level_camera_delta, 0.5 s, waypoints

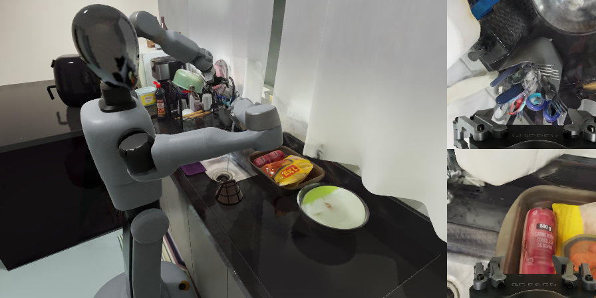R 195 645 1111, 41 83 37, 65 2 -76, 65. L -17 507 1555, 31 75 59, -94 35 5, 99. Camera 758, 0 51 86, 100 0 0

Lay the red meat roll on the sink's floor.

R495500473494507504501 L481526550523539538501
